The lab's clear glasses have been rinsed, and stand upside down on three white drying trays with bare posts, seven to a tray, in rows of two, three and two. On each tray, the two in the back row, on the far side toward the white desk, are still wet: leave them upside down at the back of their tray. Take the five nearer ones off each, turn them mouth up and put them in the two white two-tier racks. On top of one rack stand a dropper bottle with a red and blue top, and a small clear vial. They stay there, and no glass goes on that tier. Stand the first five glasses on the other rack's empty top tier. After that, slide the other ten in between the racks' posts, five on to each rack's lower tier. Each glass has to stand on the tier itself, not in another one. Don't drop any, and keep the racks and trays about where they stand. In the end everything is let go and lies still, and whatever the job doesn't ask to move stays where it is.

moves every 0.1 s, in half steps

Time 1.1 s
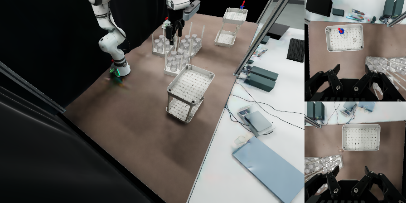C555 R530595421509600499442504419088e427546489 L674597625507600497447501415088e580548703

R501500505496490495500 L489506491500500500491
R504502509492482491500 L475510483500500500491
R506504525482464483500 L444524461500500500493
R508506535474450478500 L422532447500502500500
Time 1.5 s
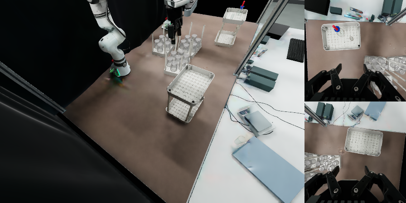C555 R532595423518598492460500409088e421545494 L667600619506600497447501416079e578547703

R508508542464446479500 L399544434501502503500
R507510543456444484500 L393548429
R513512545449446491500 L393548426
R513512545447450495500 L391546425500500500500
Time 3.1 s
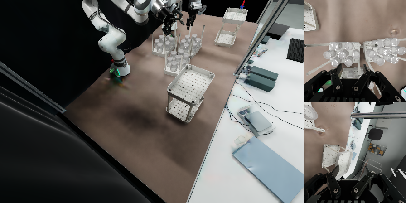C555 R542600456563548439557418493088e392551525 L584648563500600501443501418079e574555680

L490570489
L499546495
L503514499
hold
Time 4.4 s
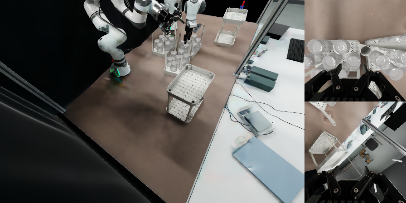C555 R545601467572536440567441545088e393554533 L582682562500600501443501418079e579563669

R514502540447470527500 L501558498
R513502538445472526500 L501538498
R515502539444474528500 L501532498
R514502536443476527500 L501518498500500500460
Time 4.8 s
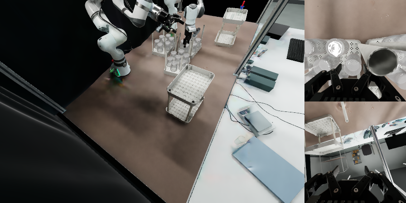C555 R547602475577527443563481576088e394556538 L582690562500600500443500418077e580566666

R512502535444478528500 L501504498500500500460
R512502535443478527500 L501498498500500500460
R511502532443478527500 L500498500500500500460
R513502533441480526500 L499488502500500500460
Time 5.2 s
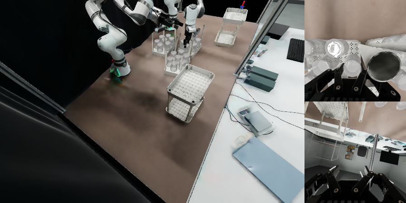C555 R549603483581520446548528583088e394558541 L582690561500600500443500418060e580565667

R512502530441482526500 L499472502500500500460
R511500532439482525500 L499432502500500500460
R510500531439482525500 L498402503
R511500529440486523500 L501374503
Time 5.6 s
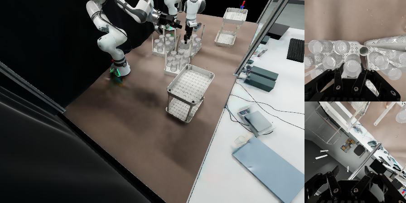C555 R551604489585513449528570565088e394560545 L582675561501600500443500418060e578561671

R512502530440488523500 L500366504
R512502530438490524500 L498364499498500503490
R510500527438490524500 L498364496
R509500524440494520500 L496368479488500512490
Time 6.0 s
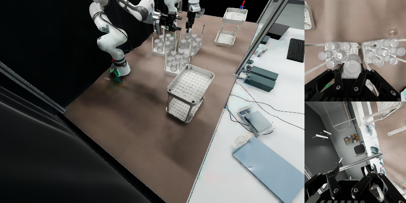C555 R553604495587505451509596527088e395566553 L582647560499600497443497418060e574555680

R508500526441496519500 L495370465478502517490
R508500518457498514500 L496384444460502530490
R506500513474498508500 L493396433451500536490
R505498503490500506500 L489424424444500541490
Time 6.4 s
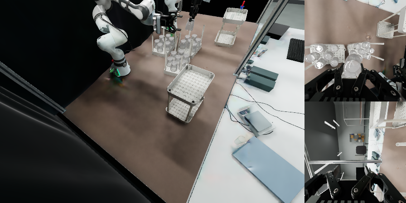C555 R554605498588500452500600500088e396573560 L581623548478592468448462424060e574552686

R503498502 L489442424444502541490
R502498504 L487458423439502541490
L489462424439500541490
L489464420439500541490
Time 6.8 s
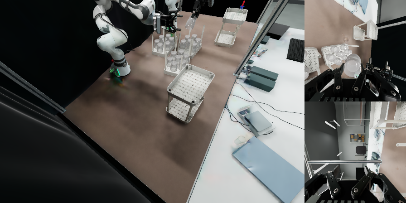C555 R554605499587500451499600500088e397574561 L579615532455562435465421449060e578553686

L490464418439500541490
L492458414439500541490
L494458415438500543490
L485462415449500535490
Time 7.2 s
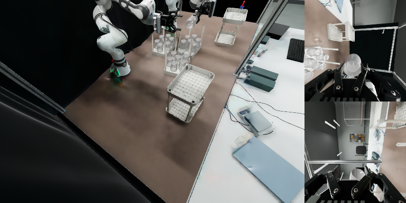C555 R554604499587500452499600500088e397574561 L577608515443516419492401486060e590561677

L481470417460500525490
L476478438480498511490
L480482456493498505490
L493492484
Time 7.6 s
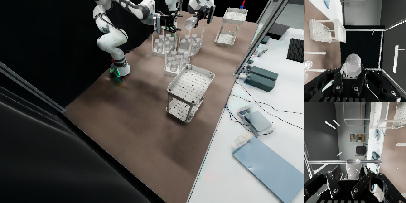C555 R554604499587500452499600500088e397574561 L572605504443501418500400499060e595571669

L501490494
L504498500
L503496499
L500494500
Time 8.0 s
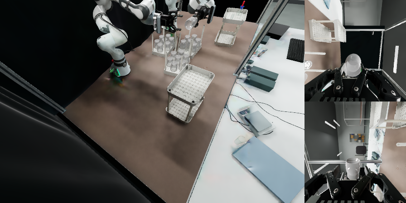C555 R554604499587500452499600500088e397574561 L573605504443501418500400499060e595571668

L500494500
L500496500
hold
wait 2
R514500492
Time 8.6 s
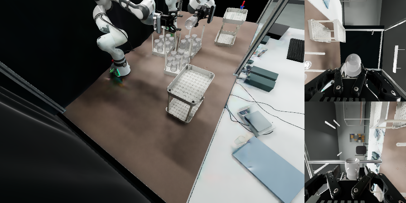C555 R554604499587500451500600500088e398573560 L573605504443501418500400499060e595571668

R527500486
R552500470
R568498463
R559498470
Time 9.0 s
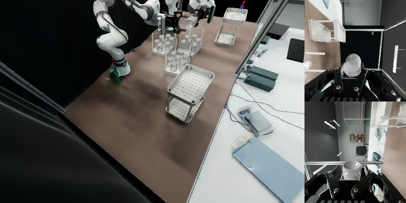C555 R564604493587500451499600500088e407567556 L573605504443501418500400499060e595571668

R543500481
R517500498498498499460
R505500503498498499460
R500500500500498500460
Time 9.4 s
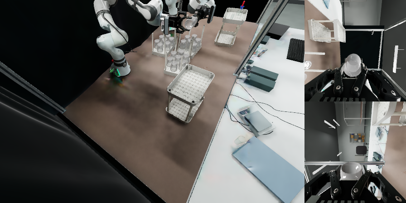C555 R568604491588500452500600500072e412564553 L573605504443501418500400499060e595571668

R501500498500500500460
R501500498500500500460
R501500498500500500460
R501500498500500500460 L502498501500500500519
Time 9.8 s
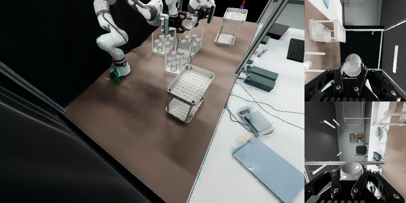C555 R568604491588500452500600500068e412564553 L573605504443501418500400499060e595571668

R498500499 L501500503500500500519
R485500498 L509500512500500500519
R470498499 L516504523500500500513
R457496486494500506490 L532510556506500494500
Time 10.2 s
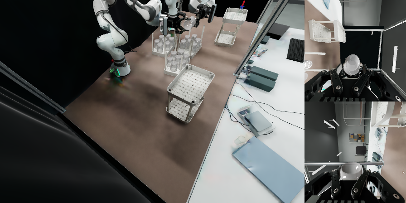C555 R565605490587501452498600499068e410563552 L576605507443501418500400499079e595568672

R454498471493502512490 L540516581512500491500
R471502430488504525490 L547528611521494484500
R490502406480504535490 L544538623525488480500
R501506375477506544490 L540548630532486472500
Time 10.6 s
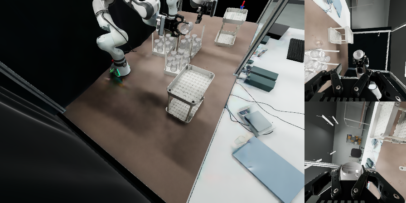C555 R559606475584512448478597487068e411561549 L585610528449519416488402485079e587555687

R504506366475508548490 L541544628536488470500
R501504367475512548490 L545544626541492466500
R502504369473512547490 L548546628543494465500
R502508369470516547490 L546546628548496465500
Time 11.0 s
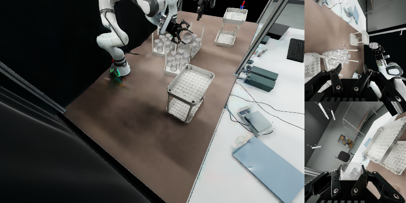C555 R558608446572529437445579473068e430559542 L595619554463554424466416457079e566546701

R502508365469516545490 L545544630551498465500
R500506366466520543490e636562501 L547544629553500464500
R499506370464522542490 L550544629555500465500
R496504368459528539490 L548550625556498468500
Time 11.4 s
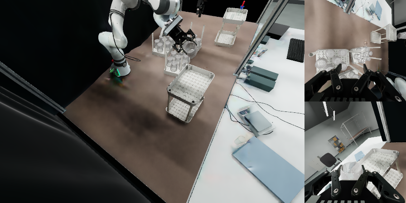C555 R556610417552529420420549466068e457571540 L604628580481585451448449431079e552545708

R494504367456530537490 L546554619558498469500
R483508367464528534490 L540572602553500473500
R477514373475526532490 L536584588550500478500
R476516370484520528490e578580414 L527604564542498487500
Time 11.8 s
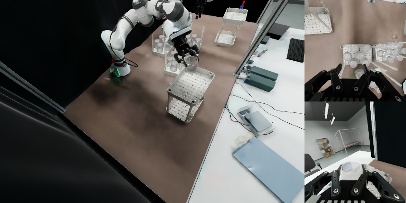C555 R552613389529518406405520474068e481595531 L611644601497599486442487419079e550545707

R481520366487518527490e568574399 L522610545539498493500
R490528374486512524490 L514606520521498496500
R492528382483510520490 L511600504506498497500
R502540429487506514490 L505572503
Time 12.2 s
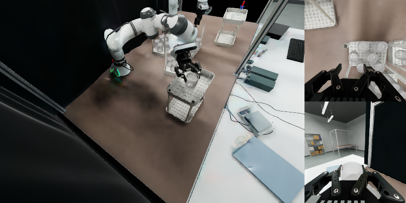C555 R549619364519512403402502481068e491609513 L613665606499600500443499418079e564546702

R501548463493504508490 L503546502
R502554492 L506514497
R499556497 L504504500
R497546498
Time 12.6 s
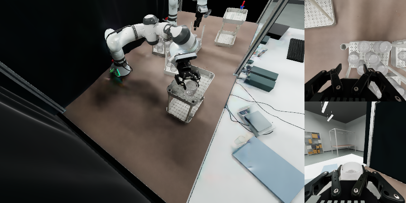C555 R549630361517511402402500482068e493618509 L613669606500600500443500418079e568546701

R498534499
R499512502
hold
R496498500
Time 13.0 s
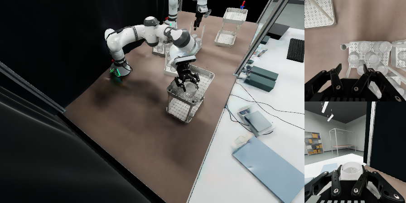C555 R549633361517511402402500482068e493621510 L613668606500600500443500418079e568546701

R497498498
R498500499
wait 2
R500502500 L497516501
R500506500 L496530502
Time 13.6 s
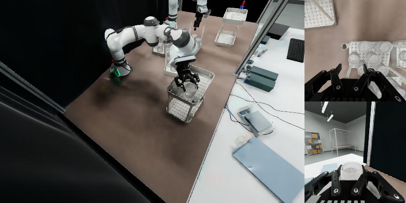C555 R549633361517511402402500483068e493621510 L613670606500600500443500418079e570546700

R500508500 L495564501
R500508500 L496586500
R498506499500500500514 L498584499
R498504499500500500513 L502564497
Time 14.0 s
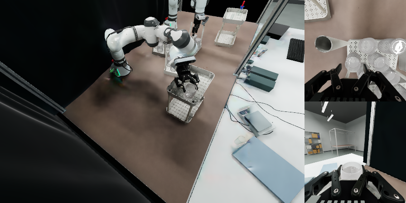C555 R549635361517511402402499482071e493622510 L612685607499600500443499418079e582549698

R499488506500500500513 L504536498
R497474512500500500508 L498530496
R498452531501500498500 L499518497500500500460
R497438545502498497500 L503508499500500500460
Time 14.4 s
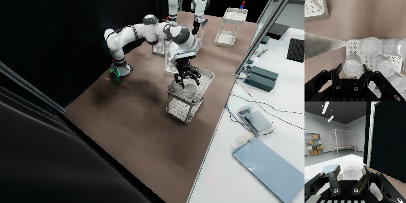C555 R549627364518510402402501482081e492618514 L612690606500600500443500418071e587551696

R510446571505494487500 L503500499500500500460
R521464587509490477500 L500500500500500500460
R537478607511486469500 L500486500500500500460
R544482618513486466500 L500470500500500500460
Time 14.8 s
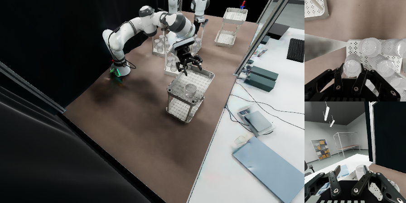C555 R555619383528512405405520475081e487608528 L613689606500600499443499418060e585551697

R548484625514484464500 L499428502502502501460
R547486622513484461500 L498396503
R548496620515484458500 L499366502
R551500620518482457500 L497358501
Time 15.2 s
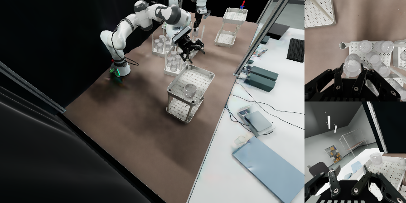C555 R567616410543512410420550468081e477603544 L613667606501600500443501418060e567546701

R555506620523480453500 L497358494498500503490
R552510618527478449500 L500358488495500504490
R552512618530476448500 L502368464487500511490
R552512621532474449500 L504374442481500517490
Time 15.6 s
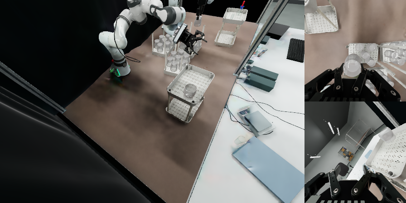C555 R579616435561509421451582471081e464594554 L613639601498600493444493418060e554545705

R552508621533474455507 L509400408470502524490
R551506620532474461507e442436503 L513418390462502529490
R552502621529476466506e452450500 L514450369452500535490
R552502625525474468500 L513466362449500535490
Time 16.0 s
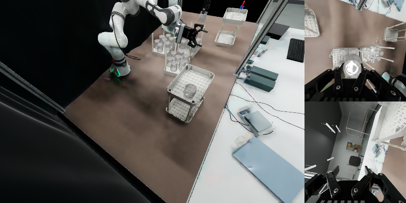C555 R590616461577505436481597486088e452581556 L616624578477591465449459425060e569546702

R551500627521474475500 L513478355447500536490
R548498620519474479500 L516480354446500538490
R544496607516478484500 L518478353444500537490
R541498596512480488500 L517478355444500537490
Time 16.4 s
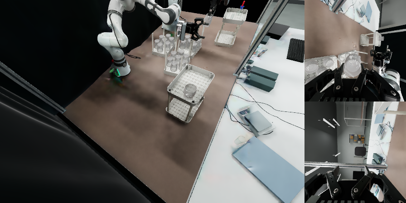C555 R599615485587501450497600497088e447575554 L619621549457562435465422448060e593555694

R527500562508486493500 L516476354444500537490
R518500541505490496500 L518476353444500537490
R505502515 L521476353447498536490
R504502509 L520476354448498534490
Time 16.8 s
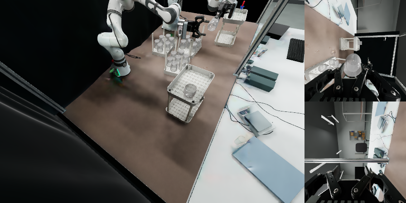C555 R602614492589499455500600499088e446574554 L623618520446521418489402482060e613577680

R502504504 L507476370460498525490
R501502503 L498482385471498518490
R501502503 L487482423486500508490
R501502503 L487488451494500503490
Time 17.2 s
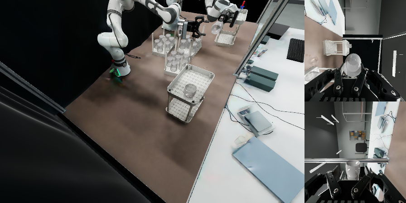C555 R602614492589499455500600499088e446574554 L621615499446501416500400499060e615597664

R501502503 L496496486
L503496499
hold
hold
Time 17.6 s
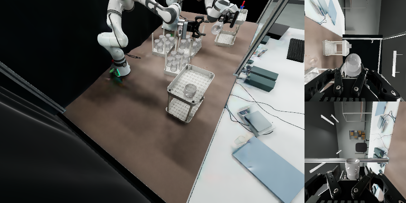C555 R602615492589500455500600499088e447574553 L621615498446501416500400499060e614598663

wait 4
R516500493
R529500487
R556500472
R570500467
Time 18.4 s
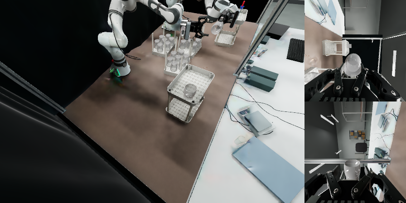C555 R609614489589499455500600500088e452575551 L621615498446500416500400499060e614598663

R564500473
R547502483
R520500498499500502460
R506500501500500500460
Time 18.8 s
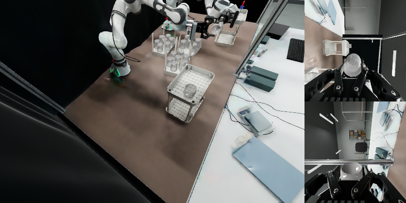C555 R617614486590500455500600500081e460578546 L621615498446500416500400499060e614598663

R500502500500502500460
R500500500500502500460
R500500500500502500460
R500500500500500500460
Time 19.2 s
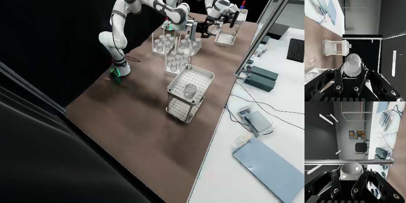C555 R617614486589500455500600500068e460579546 L621615498446500416500400499060e614598663

R498500499500500500460 L500500500500500500520
L501500503500500500519
R485500498 L506500513500500500519
R473498498 L514502524501500498513
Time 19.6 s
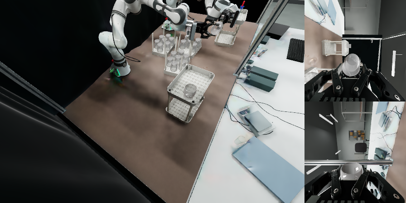C555 R616615485589501455499600500068e459578547 L622614499446500416501400500077e614596665

R451496485494504506490 L518508557508500493500
R436496467488506512490 L514514582515500490500
R435496432481514524490 L491524606521494484500
R442498408475518532490 L469532614523490481500
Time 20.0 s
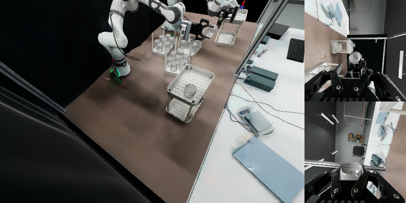C555 R604615476585507448486598489068e454576549 L623617516448513415493401490079e615582678

R449496385468522539490 L448542618532488472500
R449496380464522542490 L450540621538490467500
R453494378460520544490 L456536623544492463500
R456486377457518542490 L454540623549494464500
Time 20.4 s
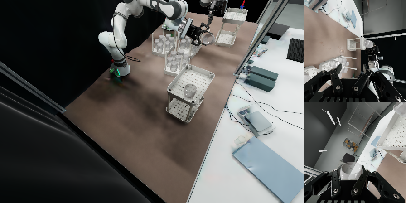C555 R593614450573515433454582467068e462584549 L613623539460546421471412463079e596557693

R462490374458516545490 L456542623555496461500
R466494371460516549490 L458540624558498460500
R468498372468518546490 L463548622564500461500
R464502370473520542490 L466558622569500461500
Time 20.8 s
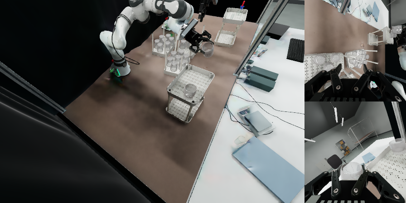C555 R584614423558517420426551457068e474592541 L603632564479583449450446432079e569546700

R460508375474522540490 L473576607567500465500
R460510377473520538490 L478588594562500469500
R458510378474520536490 L484604567557500478500
R454510376478518534490 L493610547554498483500
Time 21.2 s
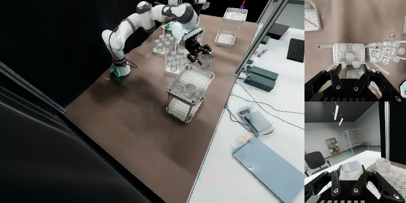C555 R574617397541515410409519462068e485603529 L597650582497600491443491419079e568547699

R456512389481516528490 L503608518530498492500
R462514402482514527490 L508602507512500495500
R477532440487510518490 L506570506
R490544466494506510490 L500544504
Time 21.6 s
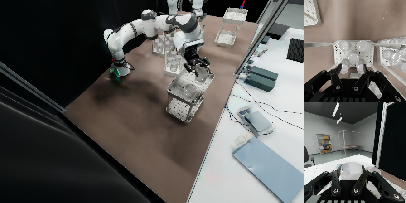C555 R567623379530511405405500469068e491613518 L596667583499600500443500418079e584552692

R498550492 L503518499
R497550498 L507510504
R498538499 L503504502
R500530500 L502502504
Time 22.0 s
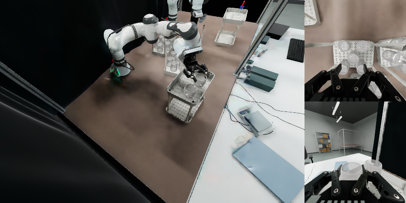C555 R567633379530511405405499470068e492620518 L597669583500600500443500418079e585552691

R500508500 L502504504
L502504504
R498494496 L503502502
R499496497
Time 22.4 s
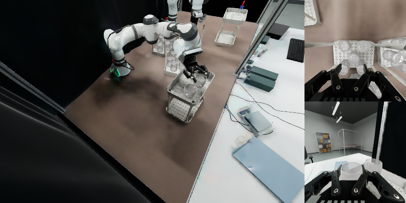C555 R567634379530511405405499470068e492621518 L597669583500600500443500418079e585552691

hold
hold
hold
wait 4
R500504500 L500516500
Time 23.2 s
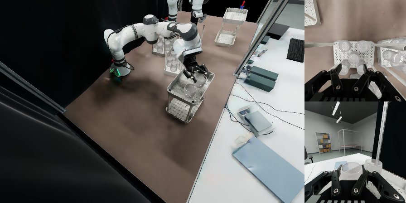C555 R567633379530511405405499470068e492621518 L597669583500600500443500418079e585553691

R500506500 L500530500
R500508500 L498564499
R498508499 L499584497
R498506499498500499514 L498580496
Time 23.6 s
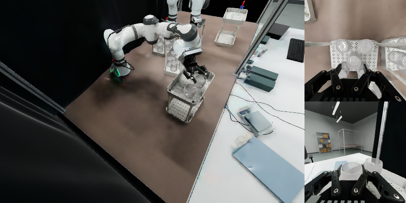C555 R567635378530511405405499470068e492621518 L597682584500600501443500418079e590556687

R498504499498500499513 L499560495
R498486508498500499513 L502536497
R495472516501500498508 L502530497
R494448534503500495500 L499518497499498502460
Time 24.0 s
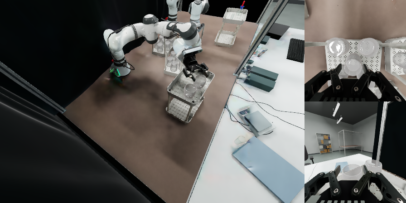C555 R567630380531510405405501469081e491619520 L597690584500600500443500418078e594559684

R493436547507498492500 L499506497500498500460
R505448575515494479500 L499498497500500500460
R517468593523490465500 L498500499500500500460
R531482618530486453500 L500486500500500500460
